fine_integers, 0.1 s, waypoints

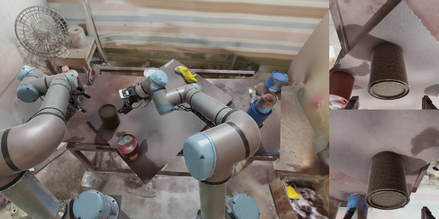R 489 261 213, 0 71 -71, -100 0 0, 87. L 487 429 214, 0 -70 -71, 100 0 0, 87. Camera -122 34 1061, 57 -1 -82, 2 -100 3
48940,26137,21340,-17563,17596,7263,8747,48741,42906,21429,17627,17637,-7235,8732

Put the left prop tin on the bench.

48895,26850,19771,-17504,17694,7194,8760,48705,42024,19769,17724,17696,-7282,8760
